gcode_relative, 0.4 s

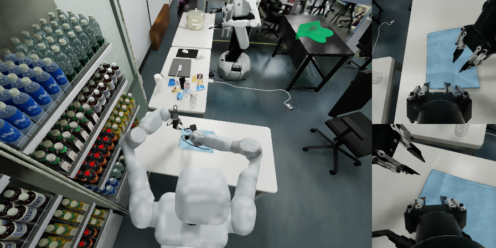R 625 54 91, 48 26 -84, 32 -94 -11, 40. L 691 110 128, 19 -43 -88, -97 8 -25, 39. Camera -90 23 1309, 57 4 -82, 7 -100 0

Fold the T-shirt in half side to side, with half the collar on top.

T1 G91 G1 X-18.6 Y34.9 Z-22.1 A5.2 B0.4 C-12.9 S40.1
T2 G91 G1 X-7.1 Y7.1 Z-0.4 A0.0 B2.2 C-0.3 S40.1
